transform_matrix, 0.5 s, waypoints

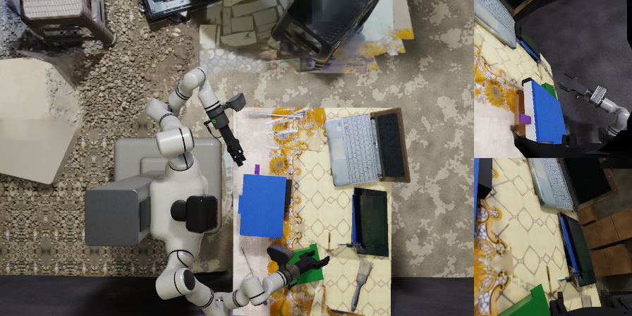R 488 -195 126, 73 23 -64, 68 -16 72, 62. L 198 163 206, 46 -86 -21, -21 -33 92, 40. Camera 201 215 1998, -1 -3 -100, 100 0 -1
right matrix: -0.066 0.680 0.731 0.488 0.960 -0.155 0.232 -0.195 0.271 0.717 -0.642 0.126; gripper: 0.062
left matrix: 0.864 -0.206 0.460 0.198 0.379 -0.334 -0.863 0.163 0.332 0.920 -0.211 0.206; gripper: 0.040

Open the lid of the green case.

right matrix: -0.194 0.695 0.693 0.481 0.981 0.139 0.135 -0.166 -0.002 0.706 -0.708 0.104
left matrix: 0.943 -0.060 0.328 0.176 0.322 -0.089 -0.942 0.100 0.086 0.994 -0.065 0.139
